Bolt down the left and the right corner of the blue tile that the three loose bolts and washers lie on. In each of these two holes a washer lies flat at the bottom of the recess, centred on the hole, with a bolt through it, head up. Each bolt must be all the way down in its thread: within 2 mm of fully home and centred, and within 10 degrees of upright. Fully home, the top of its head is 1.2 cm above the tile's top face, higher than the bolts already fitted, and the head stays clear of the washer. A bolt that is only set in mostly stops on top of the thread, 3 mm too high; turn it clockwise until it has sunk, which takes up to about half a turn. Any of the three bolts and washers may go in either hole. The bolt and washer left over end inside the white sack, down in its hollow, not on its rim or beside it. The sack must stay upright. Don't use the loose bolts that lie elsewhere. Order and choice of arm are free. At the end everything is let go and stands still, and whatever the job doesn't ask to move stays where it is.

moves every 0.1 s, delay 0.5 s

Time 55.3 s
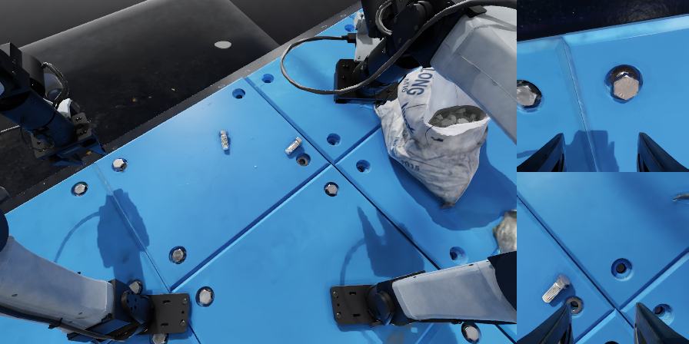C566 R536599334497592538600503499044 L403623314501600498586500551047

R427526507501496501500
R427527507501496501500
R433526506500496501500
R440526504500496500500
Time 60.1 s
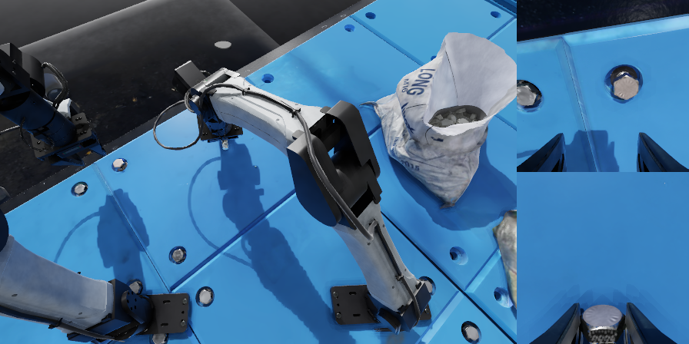C566 R474640339494595530599501517027 L403623314501600498586500551047

R511484500500503500490
R526466499499506500490
R541447499499510500490
R556434502502512502490
R559425506508512505490
R565427502509509506490
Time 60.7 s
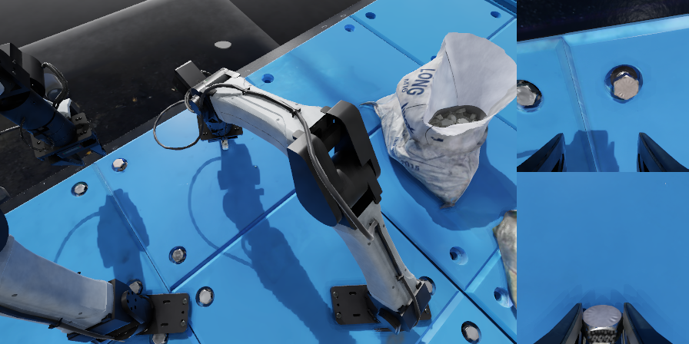C566 R474640339494595530599501517027 L403623314501600498586500551047

R568436499508507504490
R569445497507505503490
R569450497507504502490
R569451496507503502490
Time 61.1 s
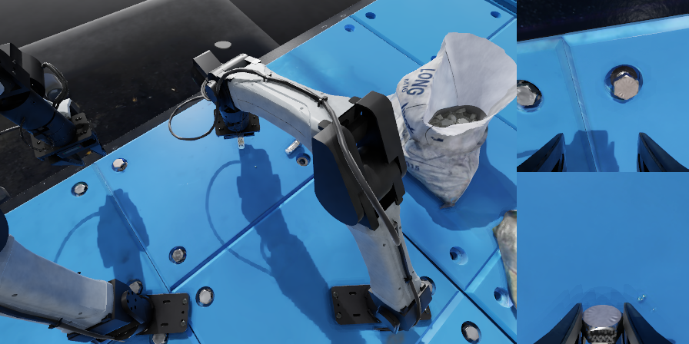C566 R491631337500597524600498508027 L403623314501600498586500551047

R569450495507502501490
R569450494506501501490
R569451492506501500490
R569453492506501500490
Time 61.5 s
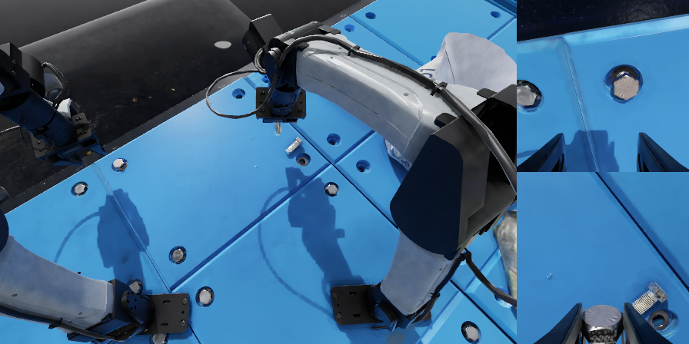C566 R515616336501596528600500497027 L403623314501600498586500551047

R568454491506500500490
R568454491506500500490
R566451494507500500490
R566445498509501500490
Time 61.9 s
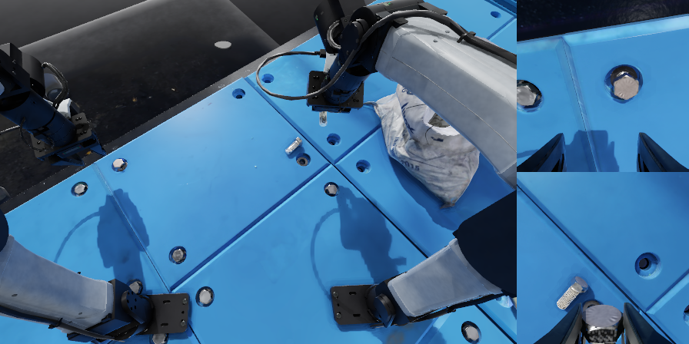C566 R540604336502595531599502490027 L403623314501600498586500551047

R566442501511501499490
R568449506510508498490
R569460510508514498490
R569481517503524499490
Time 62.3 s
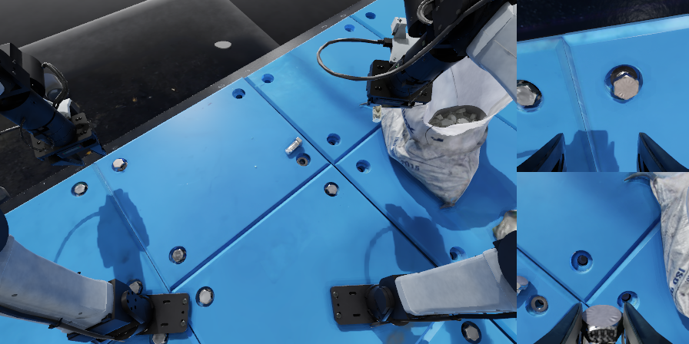C566 R565597332504596529598501483027 L403623314501600498586500551047

R568495520500533500490
R554514518498537502490
R542527512498539502490
R524533504497535503490
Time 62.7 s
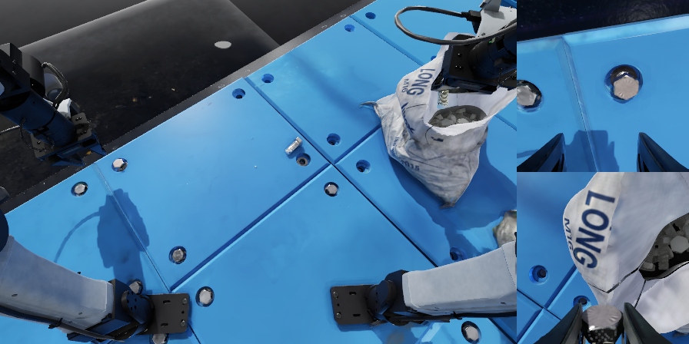C566 R590583333509593536596502471027 L403623314501600498586500551047

R514533502498531502490
R508538499497527503490
R504544497495525504490
R502547497494524505490
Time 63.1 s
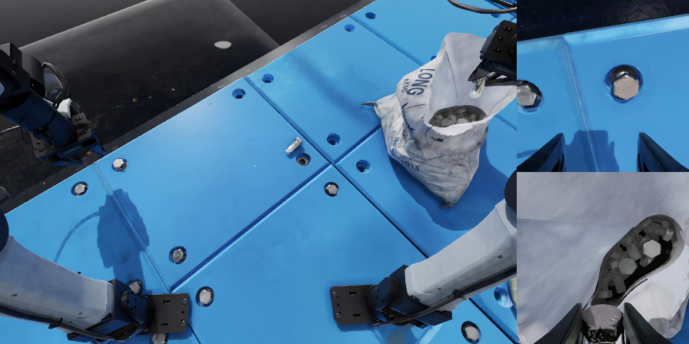C566 R607590339515596525582502443027 L403623314501600498586500551047

R501547498495523505490
R501542499496522505490
R501537498497520504490
R501526499498516503490
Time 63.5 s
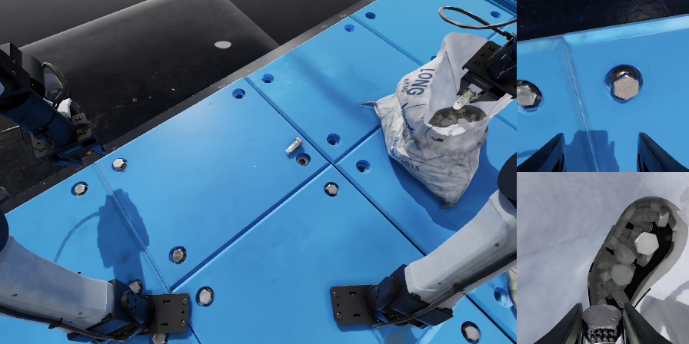C566 R610603340516597517564503423027 L403623314501600498586500551047

R500518499499512502490
R501508500500509501490
R501504500500506501490
R501502501500504501490
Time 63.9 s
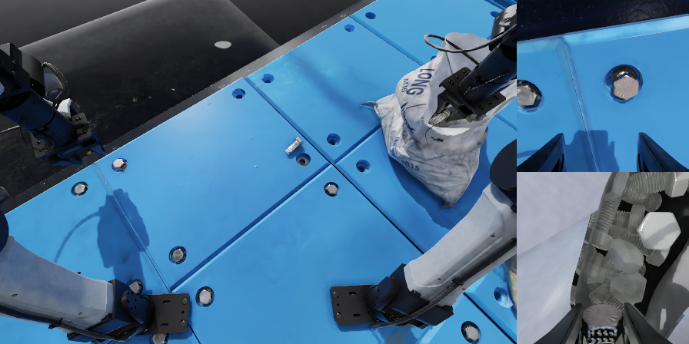C566 R610619340512599508548501412027 L403623314501600498586500551047

R501502501500503500490
hold
hold
hold
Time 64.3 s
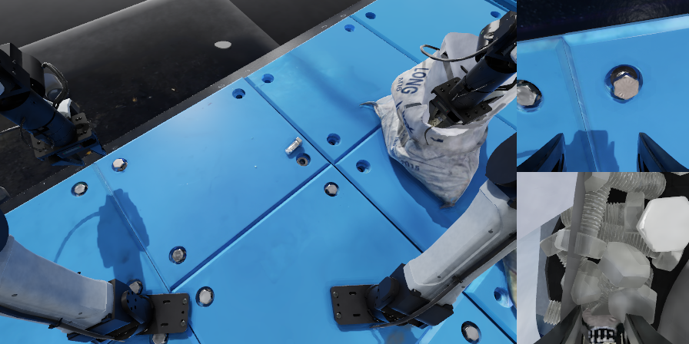C566 R609622340511599506541501409027 L403623314501600498586500551047

hold
hold
R501498501
R501498501
